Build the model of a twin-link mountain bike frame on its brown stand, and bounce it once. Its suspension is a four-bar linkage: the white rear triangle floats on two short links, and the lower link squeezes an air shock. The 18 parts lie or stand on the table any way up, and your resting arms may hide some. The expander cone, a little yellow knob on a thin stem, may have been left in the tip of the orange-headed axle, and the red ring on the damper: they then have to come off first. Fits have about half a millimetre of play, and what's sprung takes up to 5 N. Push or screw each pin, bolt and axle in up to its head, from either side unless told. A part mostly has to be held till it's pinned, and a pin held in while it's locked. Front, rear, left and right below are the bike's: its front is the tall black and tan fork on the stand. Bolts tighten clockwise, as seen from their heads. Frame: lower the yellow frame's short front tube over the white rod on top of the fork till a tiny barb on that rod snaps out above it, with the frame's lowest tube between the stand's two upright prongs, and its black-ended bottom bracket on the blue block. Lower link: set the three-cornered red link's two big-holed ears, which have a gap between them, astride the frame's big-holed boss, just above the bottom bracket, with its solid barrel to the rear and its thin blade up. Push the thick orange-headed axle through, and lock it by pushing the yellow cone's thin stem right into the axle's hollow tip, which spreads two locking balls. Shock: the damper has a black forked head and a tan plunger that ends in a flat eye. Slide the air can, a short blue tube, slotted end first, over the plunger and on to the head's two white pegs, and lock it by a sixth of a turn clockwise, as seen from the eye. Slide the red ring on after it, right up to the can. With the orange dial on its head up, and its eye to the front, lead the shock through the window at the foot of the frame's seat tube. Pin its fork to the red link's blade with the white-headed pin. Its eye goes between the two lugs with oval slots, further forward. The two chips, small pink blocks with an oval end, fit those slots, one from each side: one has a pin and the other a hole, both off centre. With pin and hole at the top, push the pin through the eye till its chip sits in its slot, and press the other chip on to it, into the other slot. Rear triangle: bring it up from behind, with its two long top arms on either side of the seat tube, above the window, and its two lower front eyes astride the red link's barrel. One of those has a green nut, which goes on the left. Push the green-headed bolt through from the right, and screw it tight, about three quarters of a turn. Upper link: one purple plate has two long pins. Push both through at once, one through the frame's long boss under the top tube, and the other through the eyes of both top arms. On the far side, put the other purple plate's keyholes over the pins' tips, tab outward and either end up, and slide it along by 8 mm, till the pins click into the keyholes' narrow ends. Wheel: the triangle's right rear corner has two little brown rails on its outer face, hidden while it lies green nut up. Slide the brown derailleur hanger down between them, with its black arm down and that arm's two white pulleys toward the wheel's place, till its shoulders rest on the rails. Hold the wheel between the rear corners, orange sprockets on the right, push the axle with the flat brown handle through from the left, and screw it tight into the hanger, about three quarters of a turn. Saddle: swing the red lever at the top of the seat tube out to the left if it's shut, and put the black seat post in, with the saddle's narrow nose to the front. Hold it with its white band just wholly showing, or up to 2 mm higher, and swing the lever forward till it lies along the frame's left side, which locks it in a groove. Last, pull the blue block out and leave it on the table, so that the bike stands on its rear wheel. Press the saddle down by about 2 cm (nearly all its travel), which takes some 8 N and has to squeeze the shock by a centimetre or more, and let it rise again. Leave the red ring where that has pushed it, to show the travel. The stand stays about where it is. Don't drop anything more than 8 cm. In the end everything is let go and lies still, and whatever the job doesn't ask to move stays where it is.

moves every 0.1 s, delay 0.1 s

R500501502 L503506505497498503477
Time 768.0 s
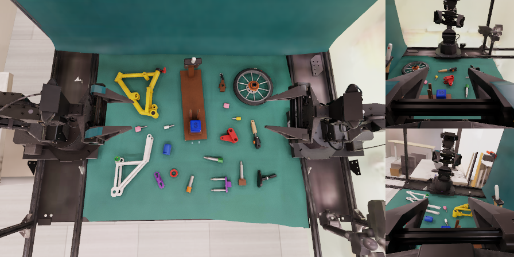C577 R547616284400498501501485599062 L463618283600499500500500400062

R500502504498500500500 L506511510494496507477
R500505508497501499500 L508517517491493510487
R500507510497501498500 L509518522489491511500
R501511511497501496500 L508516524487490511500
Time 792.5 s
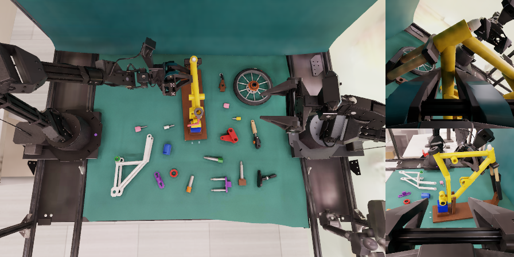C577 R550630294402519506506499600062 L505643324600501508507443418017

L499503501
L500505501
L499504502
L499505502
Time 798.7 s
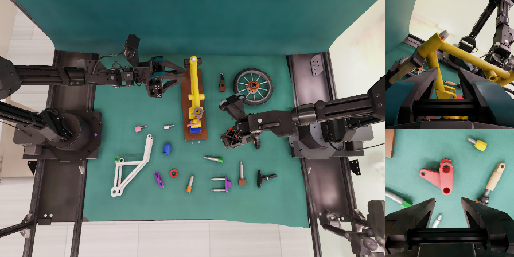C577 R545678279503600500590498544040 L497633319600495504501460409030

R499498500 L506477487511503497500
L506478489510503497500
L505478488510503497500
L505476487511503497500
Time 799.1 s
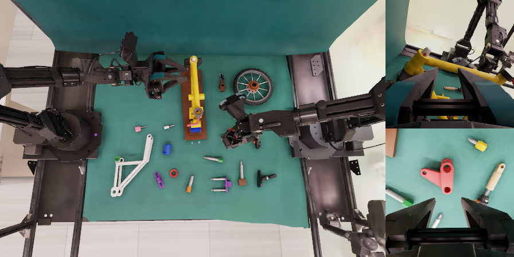C577 R545678279502600500589498545040 L498626317600492501498470405030

L504470484514502496500
L504464482516503495500
L502461480517503494500
L501459480518502494500
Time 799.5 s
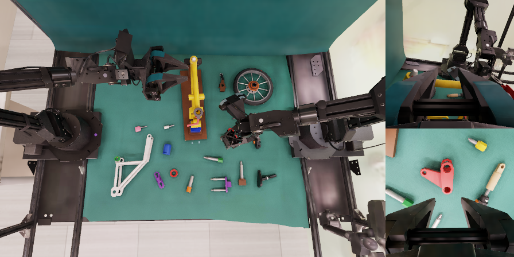C577 R545678279502600500589498545040 L498616312599488497495487401030

L501469484514502495500
L500469484513501495500
L499466484515501494500
L499470485512501495500
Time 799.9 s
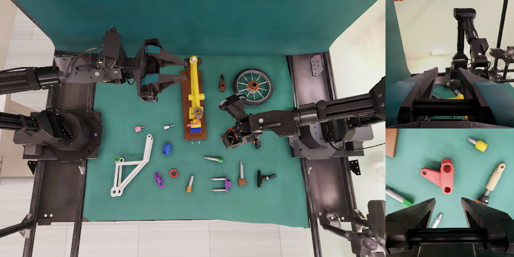C577 R545678279502600500589498545040 L497605307598483493494506400030

L497469484512501494500
L496466483514500494500
L497469484512501495500
L495469484512500494500
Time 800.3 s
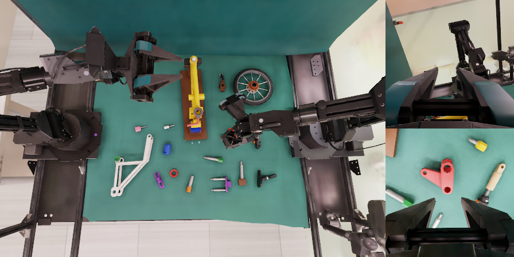C577 R545678279502600500589498545040 L495594302597478490495523403030

L493467484513499494500
L493469485512500494500
L492469485512499494500
L491467484513499493500
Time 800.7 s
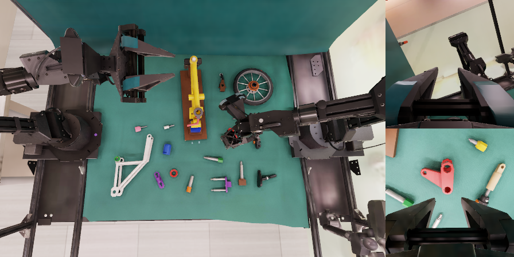C577 R545678279502600500589498545040 L491583297595473487499539408030

L492470485511499494500
L513482491509496500500
L533493497509492506500
L531500499505494506500
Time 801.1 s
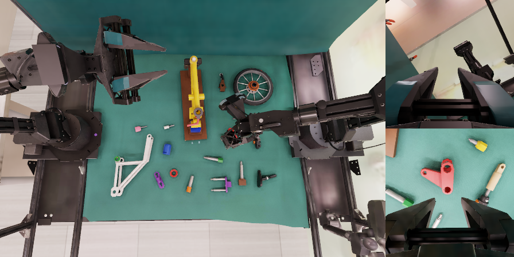C577 R545678279502600500589498545040 L491574294595472488506555417030

L534509499502495508500
L539516501501494510500
L546521499502494512500
L533515497500497509500
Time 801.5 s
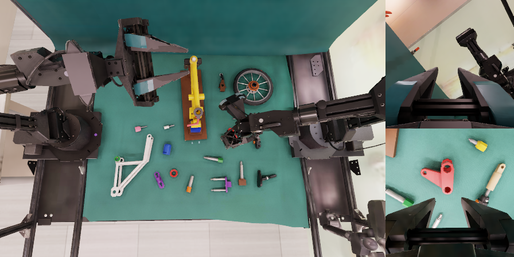C577 R545678279502600500589498545040 L500576294598480494507559420030

L531517495501497509500
L535521493503496511500
L540524490503496513500
L538526486504497513500
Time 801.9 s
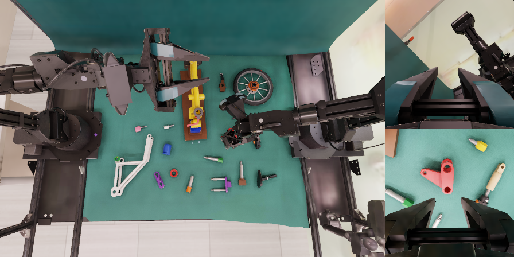C577 R545678279502600500589498545040 L510582293600492499504563422030

L537529485505497514500
L534528484505497513500
L532529481506498513500
L530531479506498514500
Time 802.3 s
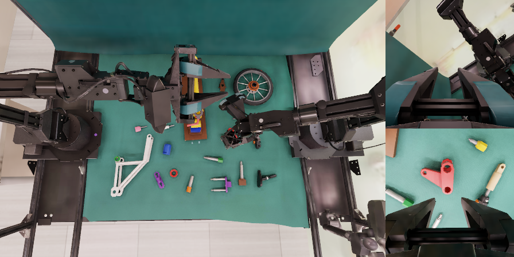C577 R545678279502600500589498545040 L521591290600508504498568427030

L527529478505499513500
L524530475504500514500
L522531474504500514500
L520530475504500513500
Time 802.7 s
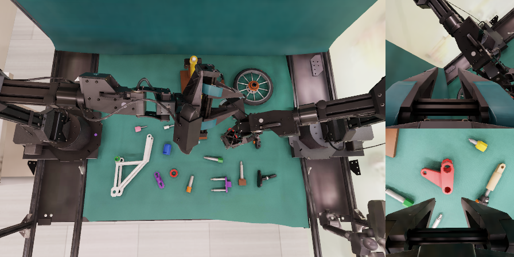C577 R545678279502600500589498545040 L528602284597523507487573433030

L518529473505500512500
L516529472506501512500
L513526473506502511500
L511523475505502510500
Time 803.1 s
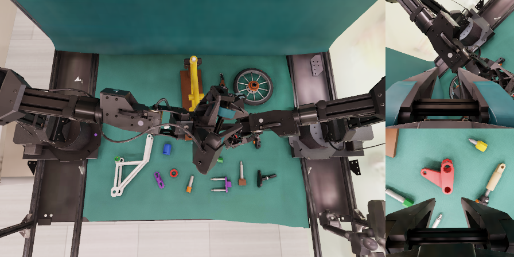C577 R545678279502600500589498545040 L533613275592539510474576440030

L508518480503501508500
L507515482502501506500
L506511484502501505500
L505510485502501504500
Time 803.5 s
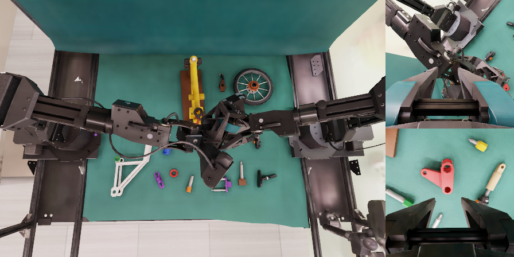C577 R545678279502600500589498545040 L535619271588547511467575443030

L505508487501501503500
L504506488501501502500
L504507489501501503500
L504506488501501503500
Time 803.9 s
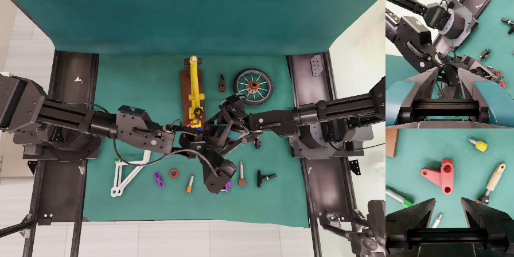C577 R545678279502600500589498545040 L535622269586550511464575445030

L504506488
L504504490
L503502491
L503500494
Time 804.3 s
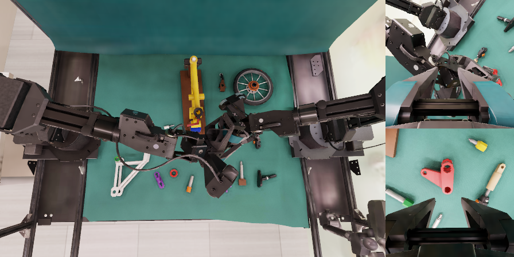C577 R545678279502600500589498545040 L535623267585552512461575446030

L503499494
L503499494
L503499494
L503500495
L502499496
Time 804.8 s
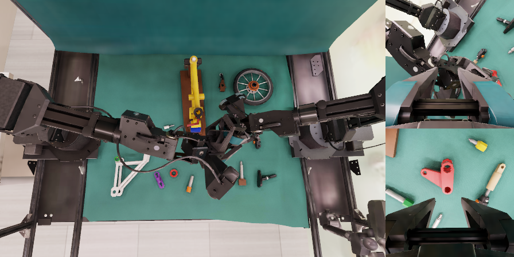C577 R545678279502600500589498545040 L536623266585552511461575446030

hold
hold
hold
hold
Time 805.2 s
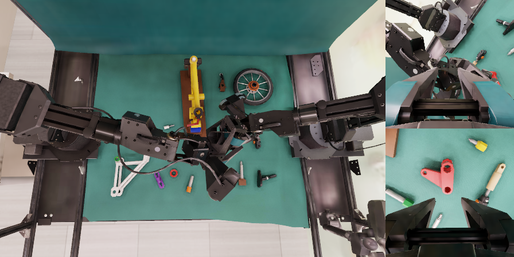C577 R545678279502600500589498545040 L536623266585552511462575446030

L499508495503501504500
L498516491505502507500
L496524485508504510500
L496530481509505512500
L493534479510505514500
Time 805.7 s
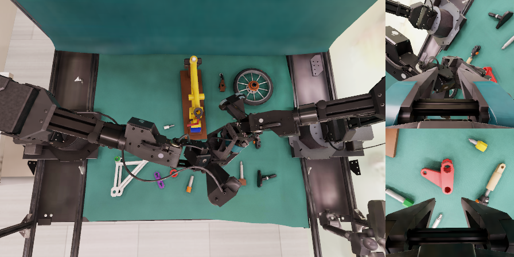C577 R545678279502600500589498545040 L536629262580558512454574452030

L491535479510505515500
L493526484508504511500
L492525485508505511500
L490528484510506513500
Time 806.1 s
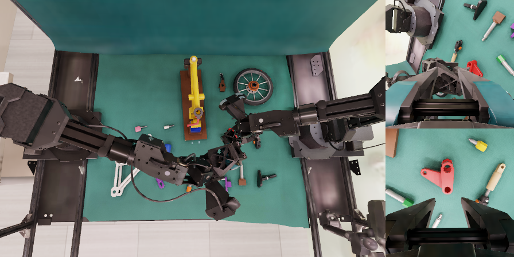C577 R545678279502600500589498545040 L533641255570570515439570464030

L491523487508505510500
L488524484508505511500
L486527483509506513500
L489521487507505510500
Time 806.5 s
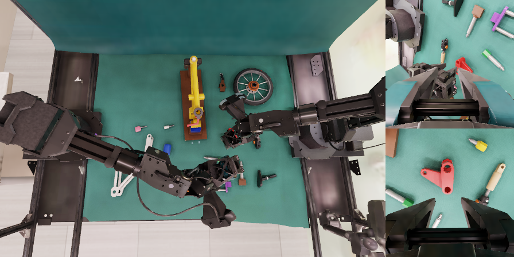C577 R545678279502600500589498545040 L529649250562576518428564473030

L487522485508506511500
L484524484509507513500
L487520488507505510500
L484520486507506511500
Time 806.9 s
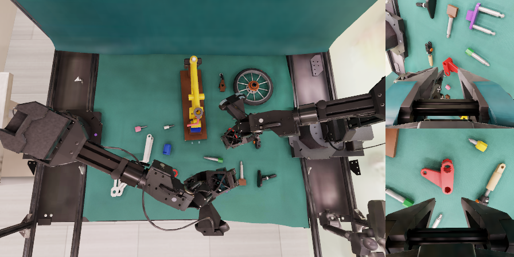C577 R545678279502600500589498545040 L525658244552583521418555484030

L482523485509508513500
L486518489507506510500
L483519488508506511500
L480520487509508513500
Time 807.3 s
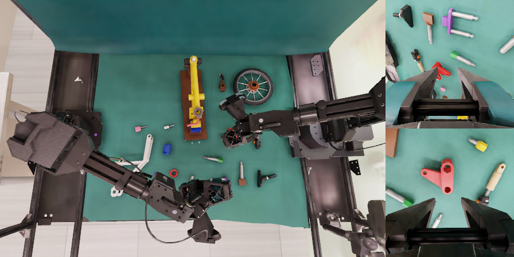C577 R545678279502600500589498545040 L519666239542587526410544496030

L475525484511510516500
L472525482510510517500
L472523484510510517500
L474520487509509515500
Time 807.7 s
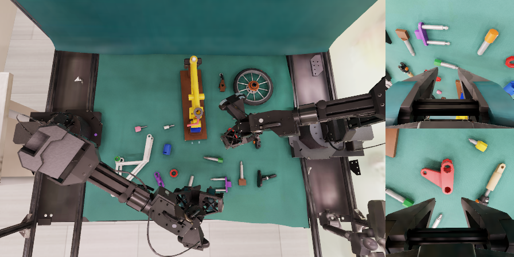C577 R545678279502600500589498545040 L510675233528591532404525511030

L480514492507507511500
L484510493506506509500
L486509495505505509500
L487508496505504508500
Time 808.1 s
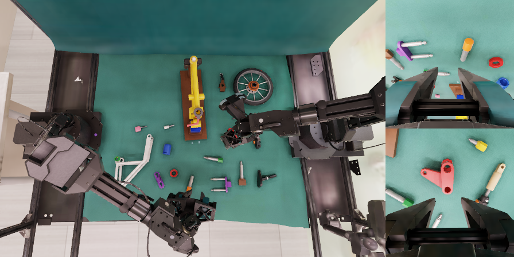C577 R545678279502600500589498545040 L505679230520591537403514519030

L488506496504504507500
L491504497503503505500
L492502498502503504500
L492502499503503504500
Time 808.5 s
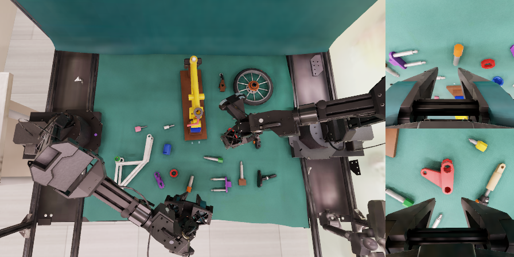C577 R545678279502600500589498545040 L501682228515591540403506523030

L491503499503504505500
L491504498503504505500
L493502499502503504500
L496501500501502503500
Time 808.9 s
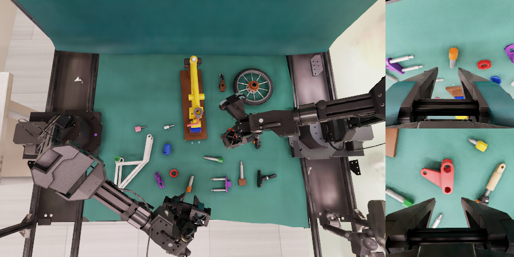C577 R545678279502600500589498545040 L499683227512590542403501526030

L498499502
L498498502
L498498502
L498499502
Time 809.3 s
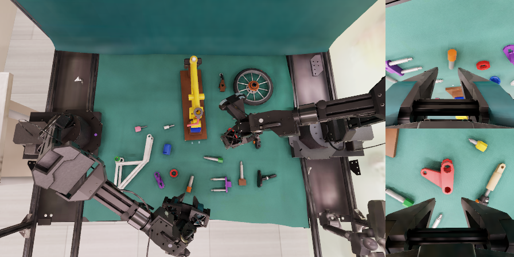C577 R545678279502600500589498545040 L499683227512590542404501526030

L498499502
L499499502
L499499502
L499499502
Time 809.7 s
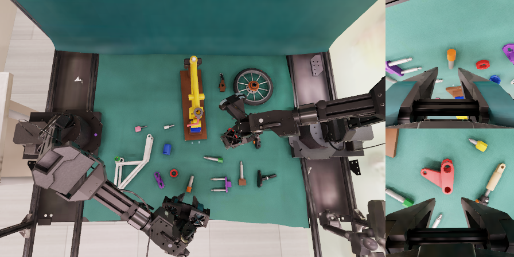C577 R545678279502600500589498545040 L499683227512590542404500527030

L500498501
L500498501
L500498501
L500498501
hold
L501498499
L501498500
L501497500
L501498500
L501498499
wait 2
R500504500500501501500 L500504502
R500509500 L500510504501500499500
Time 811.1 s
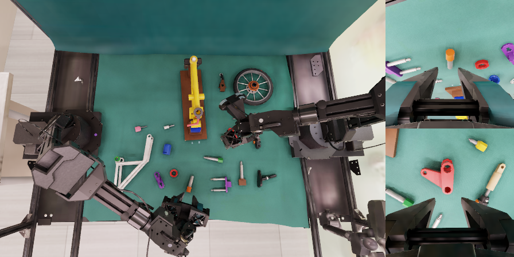C577 R544678279502600500589498545040 L498684227511590542404499527030

R501514501499501501500 L499516505
R503517501498501500500 L498518506502500499500
R503513501 L499514505
R504513501 L499514506
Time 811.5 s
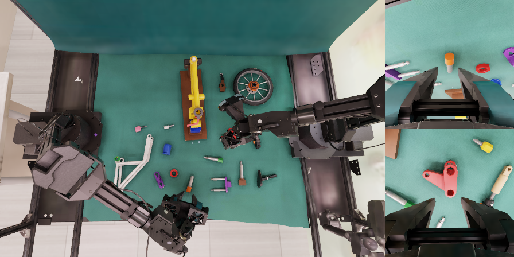C577 R543681278499600499590501544040 L498687228513590542404501528030

R504514502 L500515506
R504513501 L500515507
R504513501 L501516508
R504512501 L500517509
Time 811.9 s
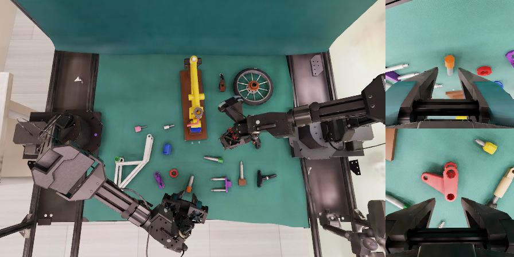C577 R543684278499600498590502544040 L498688229514590542404501529030

R504512501 L500518508
R504510501 L499518508
R505509501 L499518507
R505508501 L498517507502499502500
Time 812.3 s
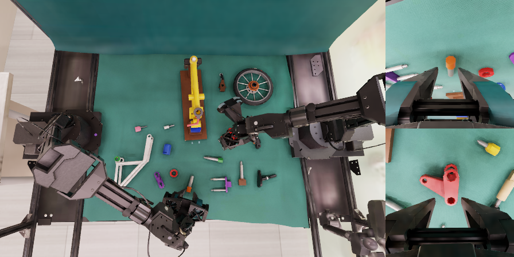C577 R543687278499600498590502544040 L499690230514590542404502528030

R504506501 L498517506502499502500
R504505501 L498515506502499502500
R504504501 L498515506503499502500
R504504501 L498514506503499502500
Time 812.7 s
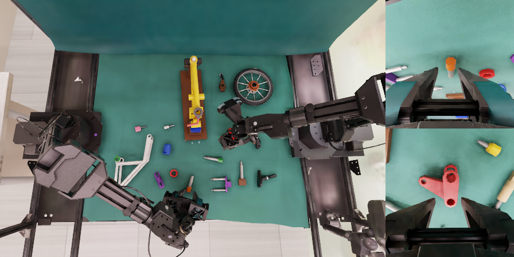C577 R543688278499600498590502544040 L499690230515590542404502529030

R504504501 L497514505502499502500
R504503501 L498510503
R504503501 L499506503
R503502501 L499503501
